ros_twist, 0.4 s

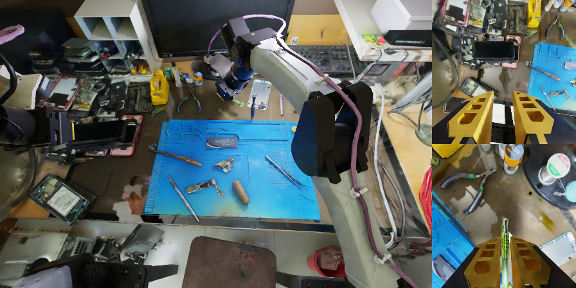R 528 9 59, 29 32 -90, 78 -63 3, 11. L 264 340 214, 41 7 -91, 17 -99 0, 25. Camera 61 -6 552, 49 6 -87, 6 -100 -4

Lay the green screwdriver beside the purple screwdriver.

right_twist: {linear: {x: 0.040, y: -0.001, z: -0.014}, angular: {x: 0.10, y: -0.06, z: -0.93}}
right_gripper: {position: 0.000}
left_twist: {linear: {x: 0.000, y: 0.000, z: 0.000}, angular: {x: 0.00, y: 0.00, z: 0.00}}
left_gripper: {position: 0.025}
